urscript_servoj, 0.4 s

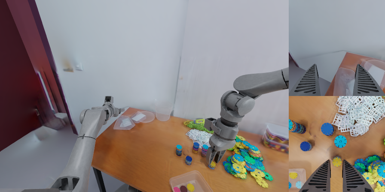R joints 41 -61 -152 -109 134 -51 -29, 141 -319 41, 0 1 -100, 25 -97 -1, 37. L joints 68 0 0 -101 0 55 1, 508 233 117, 88 1 -47, 1 -100 -1, 119. Base. Camera -240 25 584, 90 -1 -43, -1 -100 0
servoj([0.7147, -1.0579, -2.6472, -1.8965, 2.3435, -0.8882, -0.5143]) # right
rq_move(176) # right
servoj([1.1843, 0.0047, 0.0028, -1.7629, -0.0064, 0.9651, 0.0139]) # left
rq_move(3) # left
set_base([0.000, 0.000, 0.0000])

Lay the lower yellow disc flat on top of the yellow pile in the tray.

servoj([0.7093, -1.0575, -2.6481, -1.8970, 2.3338, -0.8897, -0.5153]) # right
rq_move(175) # right
set_base([0.000, 0.000, -0.0005])
